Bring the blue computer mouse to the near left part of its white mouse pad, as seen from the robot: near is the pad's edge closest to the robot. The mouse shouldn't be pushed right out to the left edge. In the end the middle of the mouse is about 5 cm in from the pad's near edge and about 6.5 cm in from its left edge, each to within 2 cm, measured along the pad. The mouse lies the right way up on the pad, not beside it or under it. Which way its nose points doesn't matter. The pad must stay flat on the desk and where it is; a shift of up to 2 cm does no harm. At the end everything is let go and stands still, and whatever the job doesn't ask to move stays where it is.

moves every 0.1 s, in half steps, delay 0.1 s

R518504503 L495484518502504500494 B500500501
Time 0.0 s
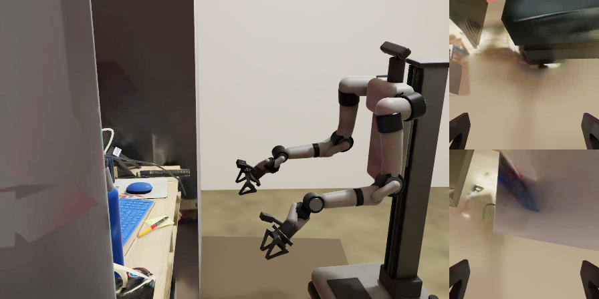C520 R511745780427568505485478596089e627689785 L531745639431568475487522597089e644689667

R536510501 L490466539504508503494
R558520506 L484436566507512505500
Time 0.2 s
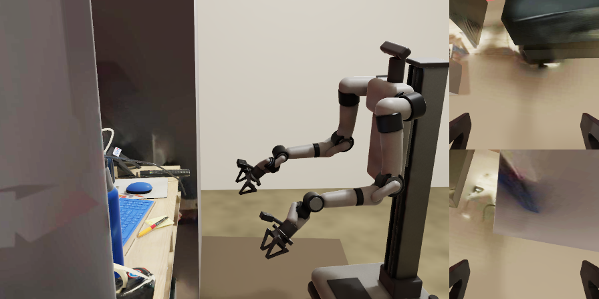C520 R512745780426568505485477596089e628689785 L531743640430568476487522597085e644689667

R573532511 L481424588511516506500
R575528511 L478416594511518508500
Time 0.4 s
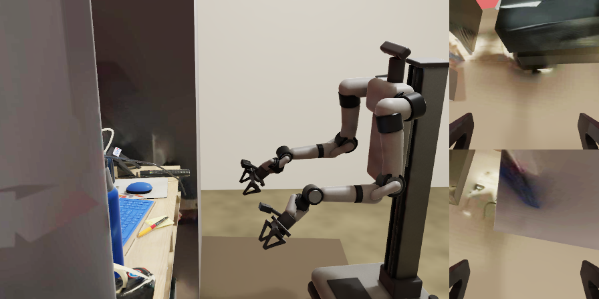C520 R517746780426568504485477596089e633691786 L529736647428566480490519598083e645689667

R573526511e571518496 L484422593511520506500
R571524510e572516492 L484422595511520506500e492502515
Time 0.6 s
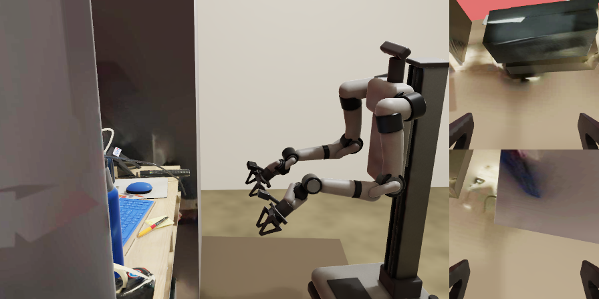C520 R524748782427568505485477596089e640692787 L527727655425565486495516599083e645689667

R572524507 L482418594511518506500e483500518
R571526500 L480414596511518506500
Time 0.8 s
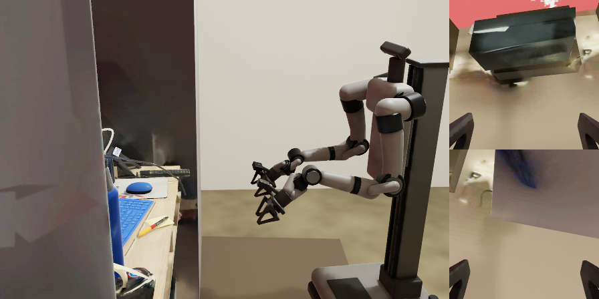C520 R531750784427568506486476596089e646694787 L526720663424564493501512599083e645689668

R568522506 L480414598511520506500
R570520508 L476406596511518508500
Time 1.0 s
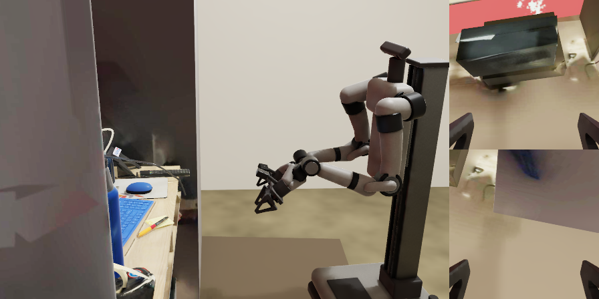C520 R535752784427568506486477596089e651694787 L525715670423564497505510599083e643689670

R570520506 L478406598511518508500
R570522506e566498491 L479408600511520508500
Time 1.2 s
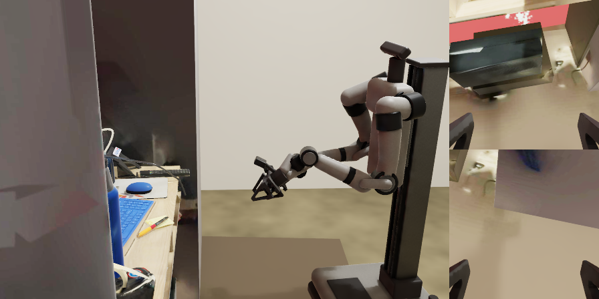C520 R543754785427568506486477596089e658694788 L522705681422562505512506599083e639688671

R570522506e566496490 L480408596511520508500
R564520503 L485426575509514505500
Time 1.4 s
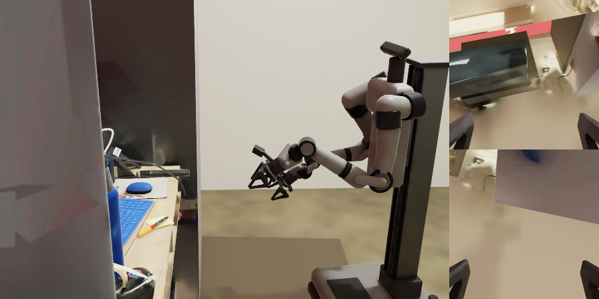C520 R550755786427568506486476596089e664694788 L520696689421560512517504598083e635686673

R555516500 L490446557507510505500
R530508500 L496474530504506503500
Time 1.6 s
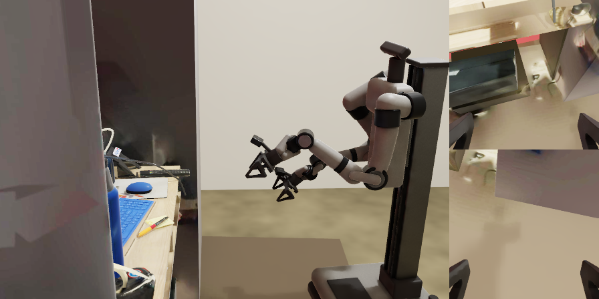C520 R555757787427569506486477596089e669693787 L519691695420558516521502598083e632685674

R510502499 L501492518
R501498496 L503498508
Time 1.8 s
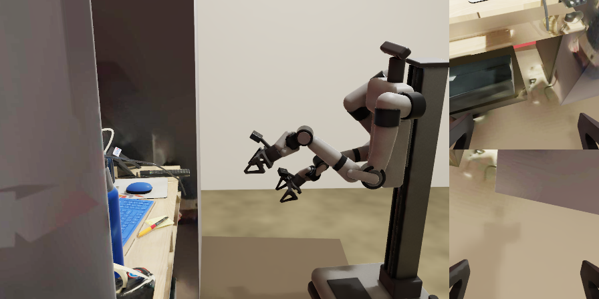C520 R559758787428569506486477596089e672693787 L518687697420557518522501598083e630684675

R499498496 L503498508
R499498496 L503498508
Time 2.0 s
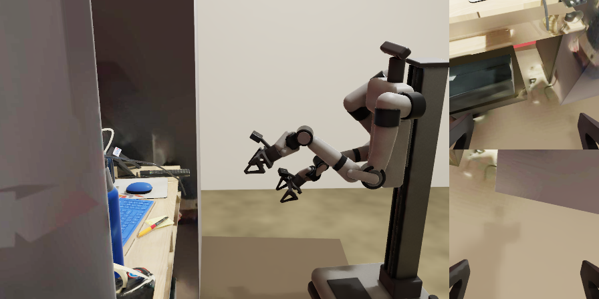C520 R559758787428569506486477596089e672693787 L518687697420557518522501598083e630684675

R499498496 L503498510
L503498508
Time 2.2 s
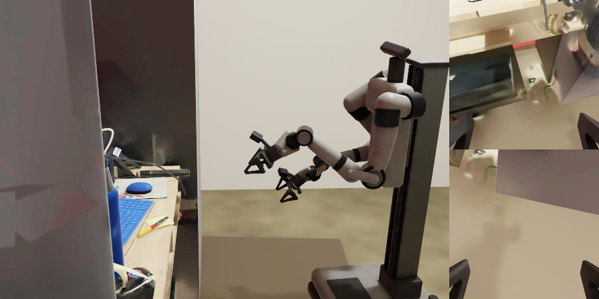C520 R559758787428569506486477596089e672693787 L518687698420557518522501597083e630684675

L501498506
hold
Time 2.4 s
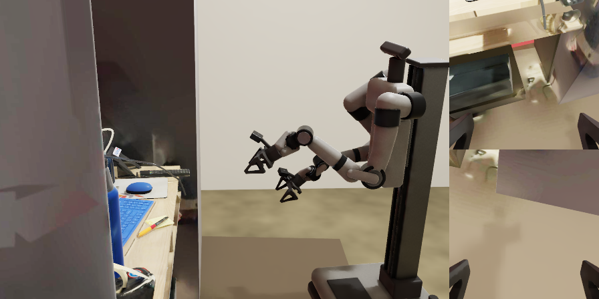C520 R558758787428569505486477596089e672693787 L518687698420557519523500597083e630684675

hold
B505500500
B510500500
B515500500
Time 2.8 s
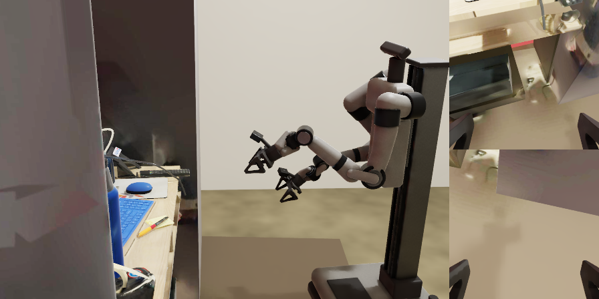C520 R558758787428569505485477596089e672693787 L518687699420557519523500597083e630684675

B518500500
B519500500
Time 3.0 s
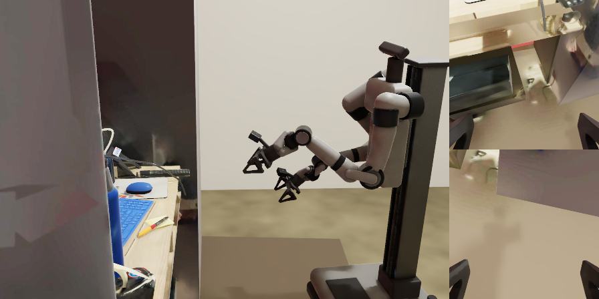C520 R556758787428569505485477596089e670693787 L516687698420557519523500597083e628684675

B519500500
B519500500
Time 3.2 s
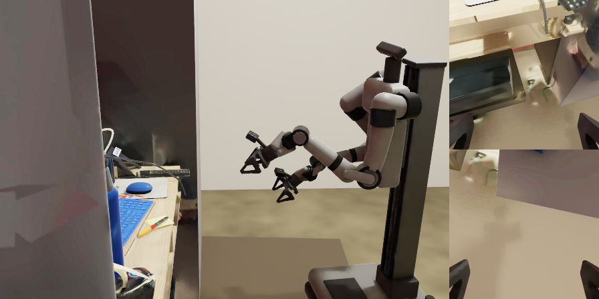C520 R554758786428569505485477596089e668693786 L514687698420557519523500597083e626684674

B519500500
B520500500
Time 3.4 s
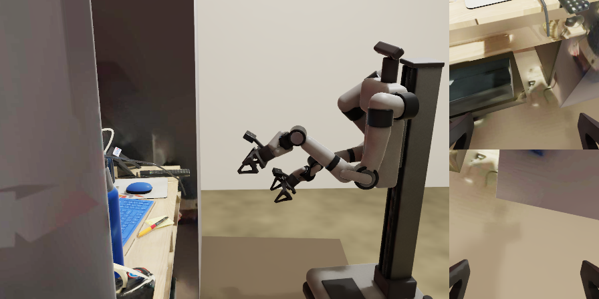C520 R551758786428569505485477596089e665693786 L511687698420557519523500597083e623684674

B520500500
B520500500
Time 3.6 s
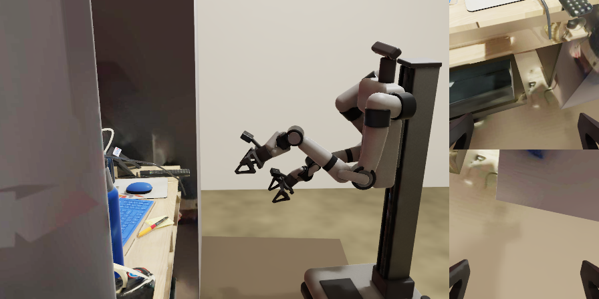C520 R550758785428569505485477596089e663693786 L509687697420557519523500597083e621684674

B519500500
B519500500
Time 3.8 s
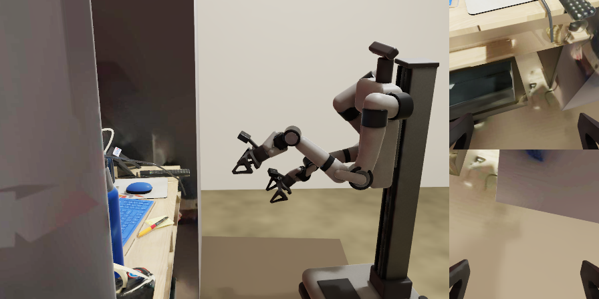C520 R546758785428569505485477596089e660693785 L506687697420557519523500597083e618684673

B519500500
B519500500
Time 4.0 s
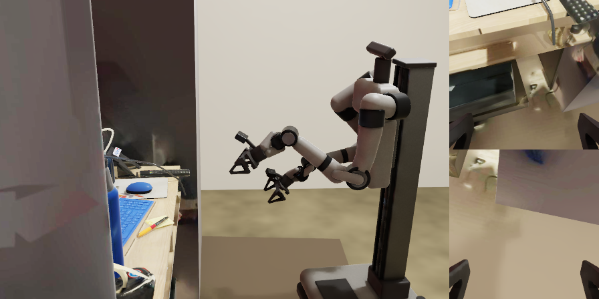C520 R544758785428569505485477596089e658693785 L504687697420557519523500597083e616684673

B519500500
B519500500
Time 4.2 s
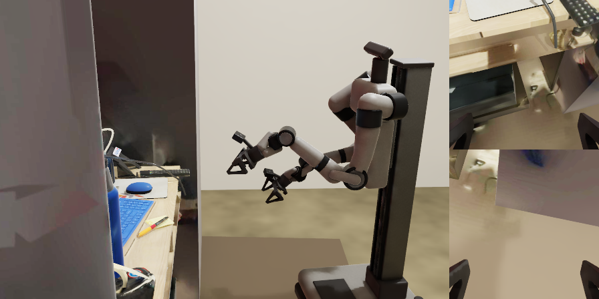C520 R541758784428569505485477596089e655693785 L501687696420557519523500597083e613684672

B519500500
B519500500
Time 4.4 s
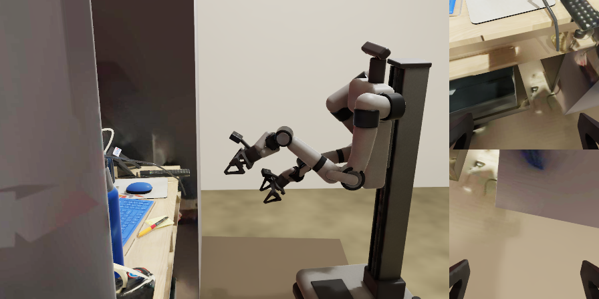C520 R539758784428569505485477596089e653693784 L499687696420557519523500597083e611684672

B519500500
B519500500
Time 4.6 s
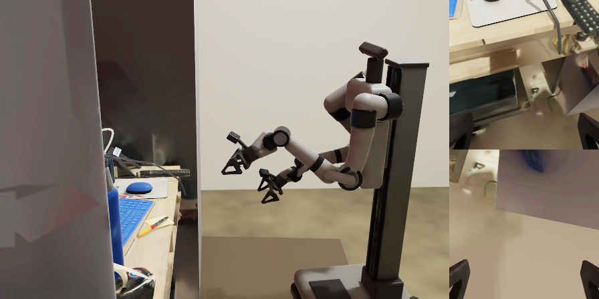C520 R536758784428569505485477596089e650693784 L496687695420557519523500597083e608684672

B520500500
B520500500
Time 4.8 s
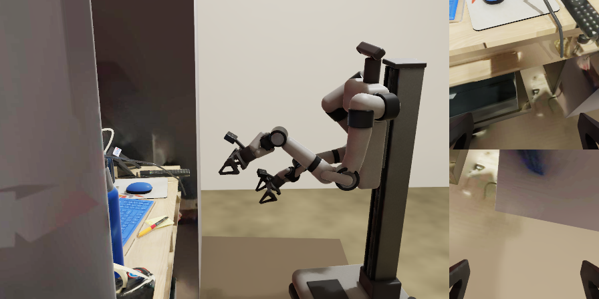C520 R535758783428569505485477596089e648693784 L494687695420557519523500597083e606684671

B520500500
B519500500
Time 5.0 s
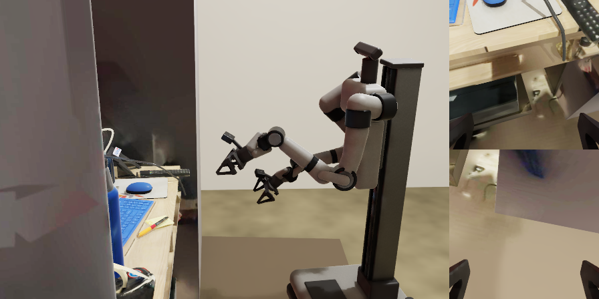C520 R532758783428569505485477596089e646693783 L492687695420557519523500597083e604684671

B519500500
B519500500
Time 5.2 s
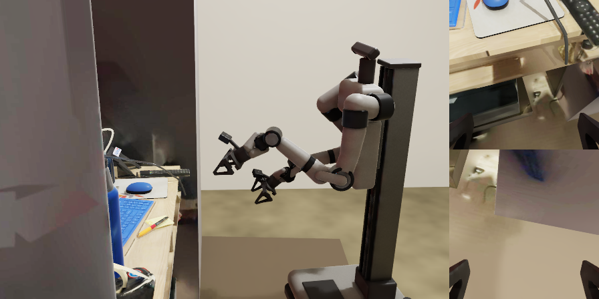C520 R529758782428569505485477596089e642693783 L488687694420557519523500597083e601684671

B519500500
B519500500
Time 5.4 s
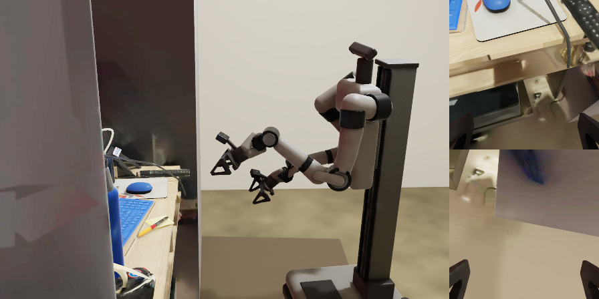C520 R527758782428569505485477596089e641693782 L487687694420557519523500597083e599684670

B519500500
B519500500
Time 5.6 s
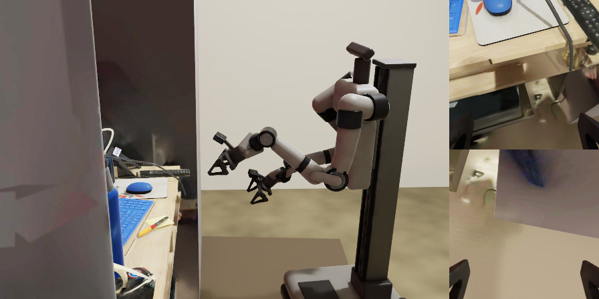C520 R524758782428569505485477596089e638693782 L484687694420557519523500597083e596684670

B519500500
B519500500
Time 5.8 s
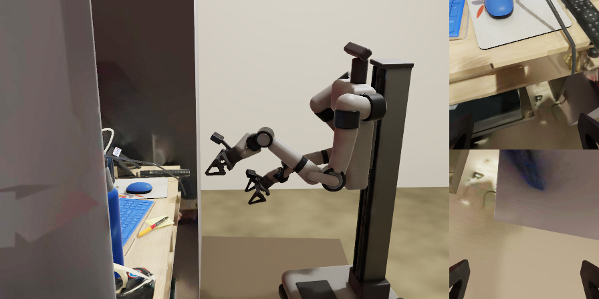C520 R522758781428569505485477596089e636693782 L482687693420557519523500597083e594684670

B520500500
B520500500
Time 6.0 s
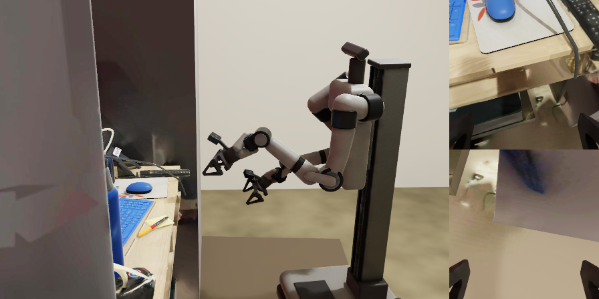C520 R520758781428569505485477596089e633693781 L479687693420557519523500597083e591684669

B520500500
B519500500
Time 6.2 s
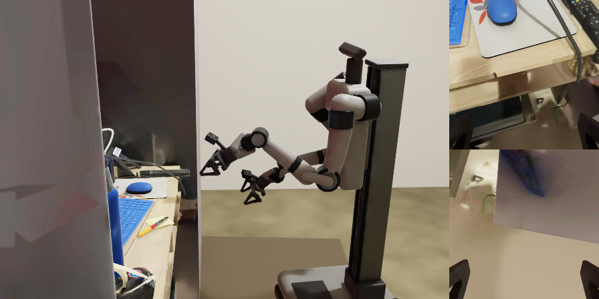C520 R517758781428569505485477596089e631693781 L477687693420557519523500597083e589684669

B519500500
B519500500
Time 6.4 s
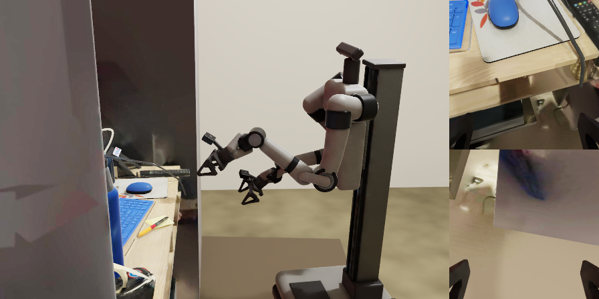C520 R514758780428569505485477596089e627693780 L473687692420557519523500597083e586684668

B519500500
B519500500
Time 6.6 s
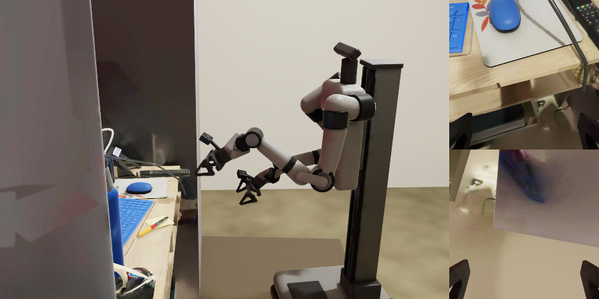C520 R512758780428569505485477596089e626693780 L472687692420557519523500597083e584684668

B519500500
B519500500
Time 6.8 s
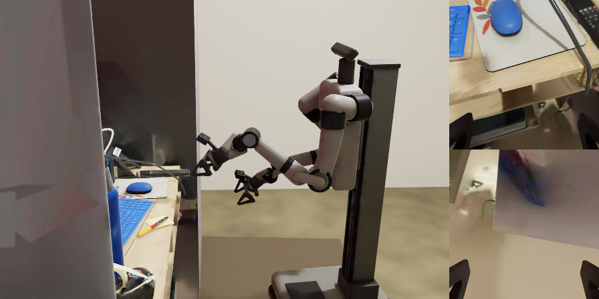C520 R509758780428569505485477596089e623693780 L469687691420557519523500597083e581684668

B519500500
B519500500
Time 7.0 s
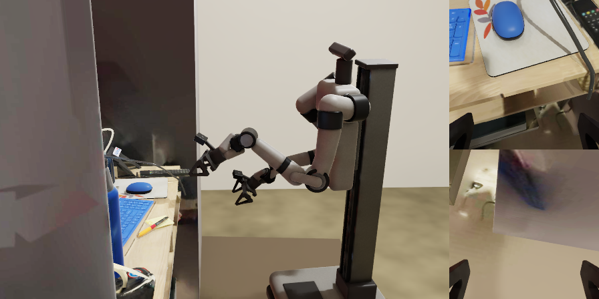C520 R507758779428569505485477596089e621693779 L467687691420557519523500597083e579684667

B519500500
B520500500
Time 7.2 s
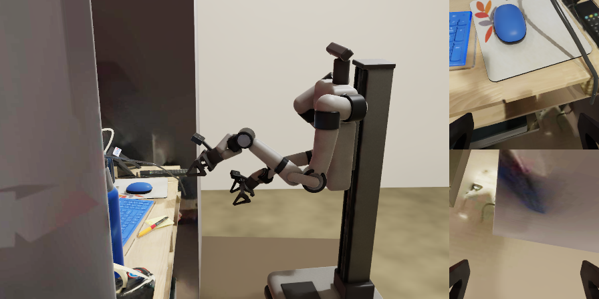C520 R504758779428569505485477596089e618693779 L464687691420557519523500597083e576684667

B520500500
B520500500
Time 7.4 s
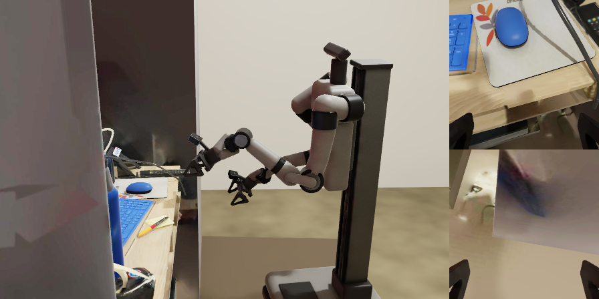C520 R501758778428569505485477596089e615693779 L461687690420557519523500597083e573684667

B519500500
B519500500
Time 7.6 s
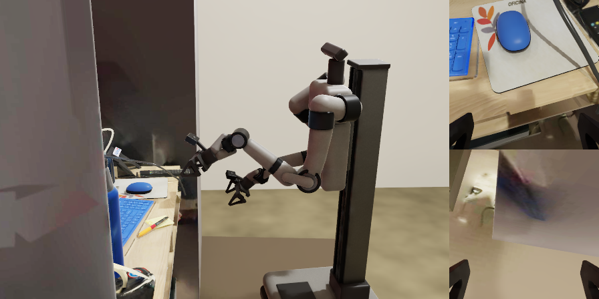C520 R499758778428569505485477596089e613693778 L459687690420557519523500597083e571684666

B519500500
B519500500
